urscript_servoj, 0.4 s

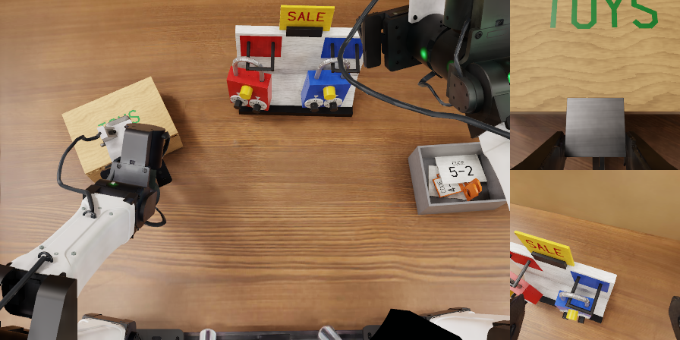R joints 10 85 93 -45 -5 -4, 419 -163 358, 77 22 -60, 27 -96 0, 90. L joints -12 84 34 -10 -22 -31, 322 245 69, 55 26 -79, 42 -91 0, 33. Camera 12 24 910, 33 0 -94, -2 -100 -1
servoj([0.1703, 1.4878, 1.6149, -0.7778, -0.0795, -0.0677]) # right
rq_move(3) # right
servoj([-0.2068, 1.4629, 0.5977, -0.1672, -0.3792, -0.5355]) # left
rq_move(161) # left

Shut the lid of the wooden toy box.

rq_move(0) # right
servoj([-0.2168, 1.4497, 0.5814, -0.1533, -0.3938, -0.5388]) # left
rq_move(176) # left
